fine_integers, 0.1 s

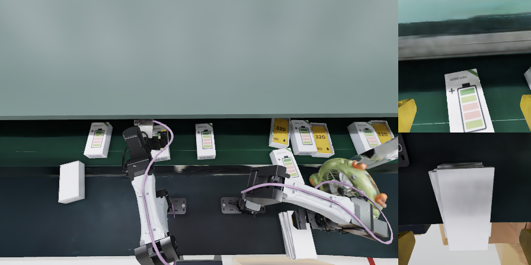R -77 -388 168, -1 0 -100, -3 -100 0, 94. L 272 221 223, 84 -1 -55, -2 -100 -1, 94. Camera -104 23 944, 46 -1 -89, -1 -100 0
-7749,-38810,16830,-31401,479,145,9439,27237,22050,22309,-27651,351,-14900,9439

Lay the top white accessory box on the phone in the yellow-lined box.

-7929,-38938,15589,-31459,472,111,9440,27238,22050,22317,-27650,352,-14903,9440
